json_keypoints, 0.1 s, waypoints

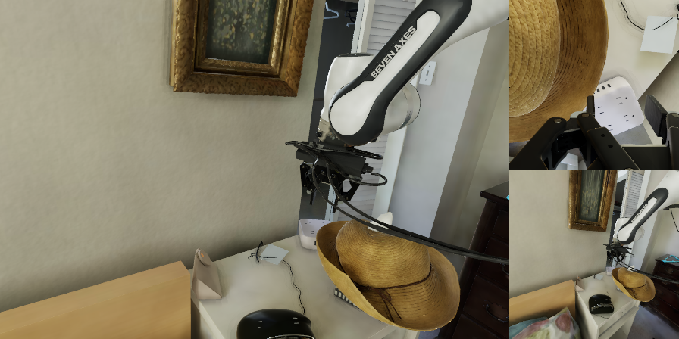R 614 -196 167, 8 -13 -99, 100 2 8, 53. Camera 451 513 503, 42 -84 -34, -88 -47 6
{"arm": {"points": [604.3, -180.9, 285.8, 578.0, -197.2, 164.3, 650.3, -195.6, 170.1]}}

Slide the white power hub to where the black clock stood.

{"arm": {"points": [617.7, -230.4, 275.7, 589.2, -245.6, 153.6, 668.0, -245.0, 160.7]}}
